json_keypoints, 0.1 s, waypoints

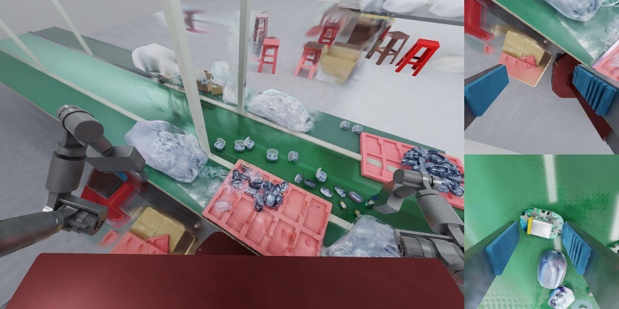R 332 -686 33, 12 -12 -99, -75 65 -17, 48. L 342 389 266, -3 0 -100, 2 -100 0, 74. Base. Camera 59 1 814, 59 1 -81, 1 -100 -1
{"right": {"points": [318.2, -672.0, 150.8, 357.8, -707.8, 38.1, 307.2, -664.0, 26.9]}, "left": {"points": [345.6, 388.9, 385.5, 343.0, 341.8, 265.6, 341.6, 435.8, 265.5]}, "base": [0.0, 0.0, 0.000]}

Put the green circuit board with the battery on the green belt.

{"right": {"points": [319.8, -670.5, 147.9, 366.1, -712.0, 36.7, 302.1, -656.7, 22.4]}, "left": {"points": [344.3, 388.8, 384.8, 342.1, 341.5, 265.0, 340.9, 435.5, 264.8]}}
